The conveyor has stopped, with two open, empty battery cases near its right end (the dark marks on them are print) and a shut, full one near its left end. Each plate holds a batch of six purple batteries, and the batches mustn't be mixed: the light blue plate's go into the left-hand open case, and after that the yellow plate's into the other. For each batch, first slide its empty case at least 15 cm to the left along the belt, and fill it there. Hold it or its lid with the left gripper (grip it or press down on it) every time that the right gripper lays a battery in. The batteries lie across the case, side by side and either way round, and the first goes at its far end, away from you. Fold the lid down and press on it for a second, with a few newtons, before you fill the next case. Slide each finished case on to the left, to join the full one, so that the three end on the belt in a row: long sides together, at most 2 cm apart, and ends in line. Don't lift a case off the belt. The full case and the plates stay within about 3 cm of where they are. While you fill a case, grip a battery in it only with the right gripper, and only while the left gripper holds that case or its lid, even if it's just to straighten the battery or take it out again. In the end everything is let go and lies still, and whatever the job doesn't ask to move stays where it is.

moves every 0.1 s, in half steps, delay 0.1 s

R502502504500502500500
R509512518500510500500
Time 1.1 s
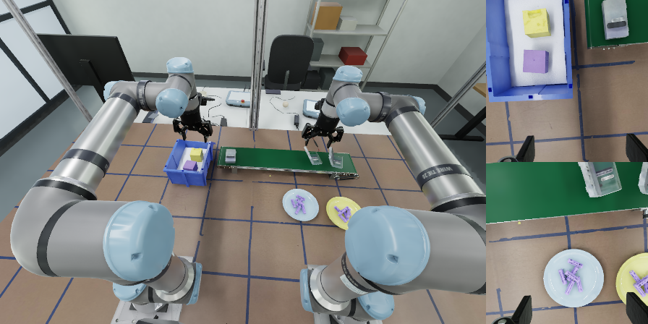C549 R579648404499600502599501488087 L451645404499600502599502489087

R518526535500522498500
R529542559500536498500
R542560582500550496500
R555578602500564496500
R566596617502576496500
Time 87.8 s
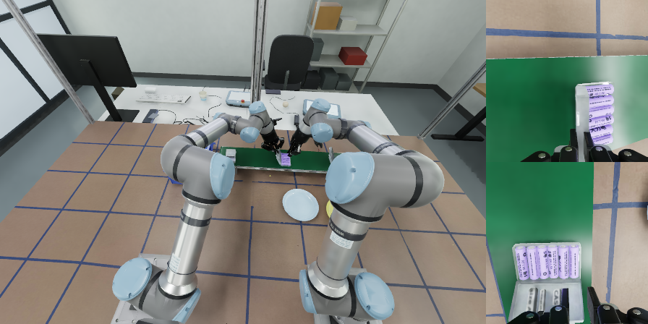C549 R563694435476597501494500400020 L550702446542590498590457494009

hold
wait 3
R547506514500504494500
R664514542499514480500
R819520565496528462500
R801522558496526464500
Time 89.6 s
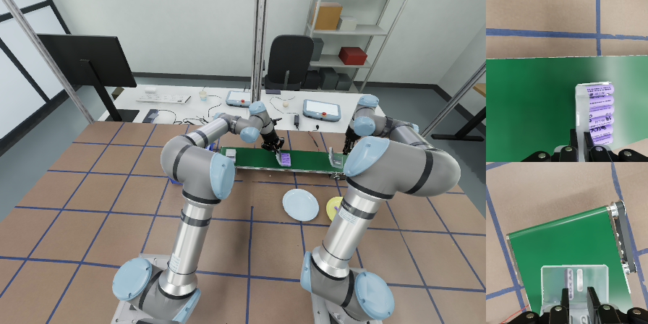C549 R642696443507600498470500404020 L550702446542590498590457494009

R514504497
R508504498
R504504500
hold
hold
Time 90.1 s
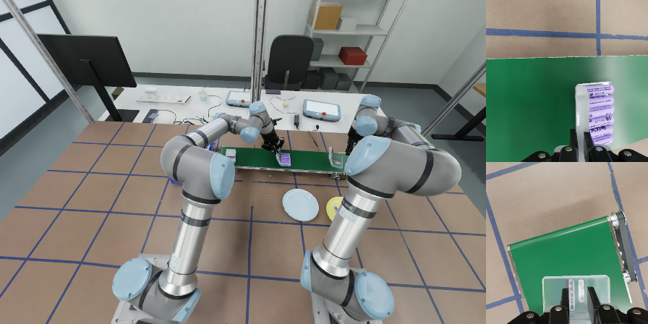C549 R645696442508600497470500405020 L550702446542590498590457494009

hold
L502500500500500500531
L506498500500500500531
L516494499500500500531
L526490499500500500531
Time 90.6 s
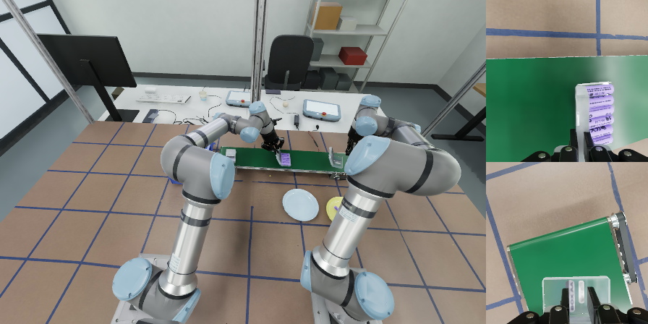C549 R645696442508600497470499405020 L550702446543590498590457494014

L534488496498500502522
L538488496498500502506
L542488496
L544490496
L544492496
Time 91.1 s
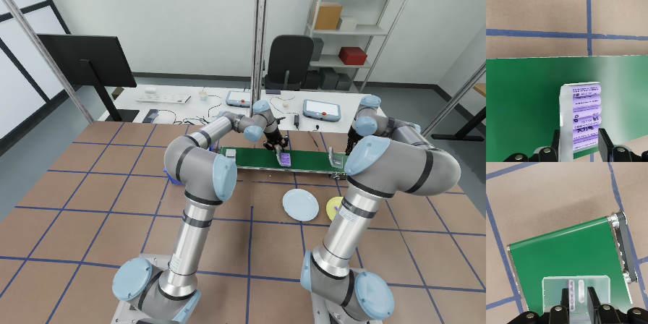C549 R645696442508600497470499405020 L555700446542591497591458495040

L546496496
L546500498
L546504498
L544508498
L544512496
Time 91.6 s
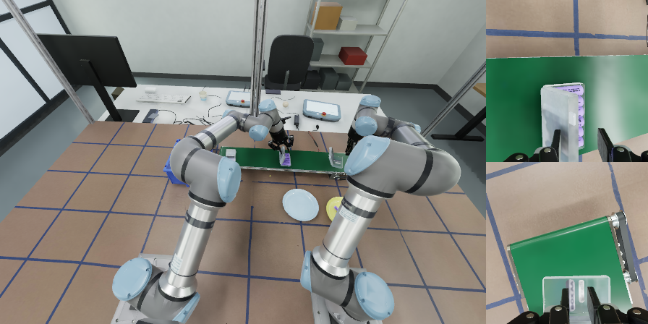C549 R645696442508600497470499405020 L561699445542591497591458495039

L534512496
L532514497
L528516497
L526516499
L524516499
